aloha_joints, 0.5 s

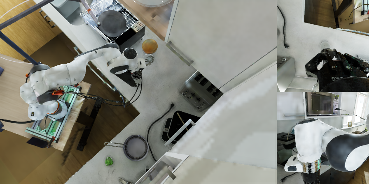R joints 16 15 24 -92 -6 107 -33, 515 380 196, -1 1 -100, -95 30 1, 29. Camera 717 -60 1450, -9 26 -96, 94 33 0
[0.271, 0.265, 0.418, -1.603, -0.112, 1.863, -0.573, 0.34]

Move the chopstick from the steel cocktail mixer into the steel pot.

[0.268, 0.250, 0.416, -1.650, -0.110, 1.897, -0.544, 0.34]
